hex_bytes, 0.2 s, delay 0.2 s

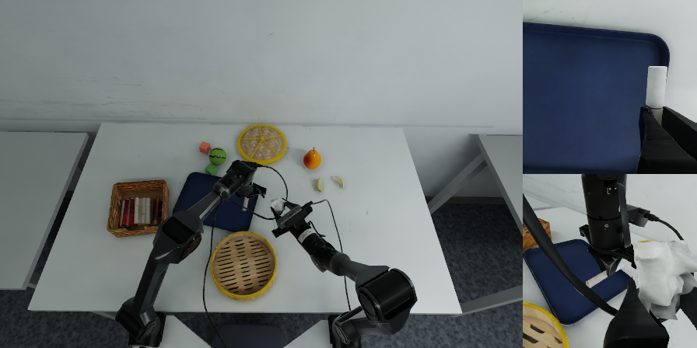R 72 874 439, -53 24 81, 81 -14 57, 42. L -37 968 534, 5 98 20, 99 -2 -15, 14. Camera 1045, 1 84 54, 100 -2 0

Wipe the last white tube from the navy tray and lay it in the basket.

7F56F881987580E7FB9E475779E6D178A8117F9FFF
